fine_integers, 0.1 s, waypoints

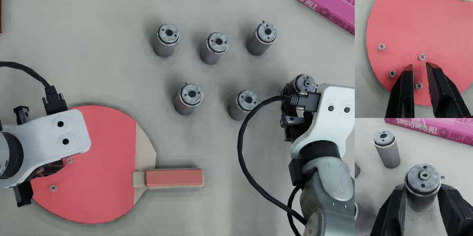R 352 -298 48, 89 -9 -45, -11 -99 -3, 32. L 273 23 35, 12 -48 -87, -97 -25 0, 13. Camera 147 -3 733, 24 -17 -96, -6 -98 16
35153,-29819,4822,26414,-1680,16289,3154,27319,2340,3465,21849,-16966,5812,1271

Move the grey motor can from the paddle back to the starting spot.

35692,-30099,4636,25967,-1481,16780,2820,27278,2272,3465,21732,-17093,5773,1390
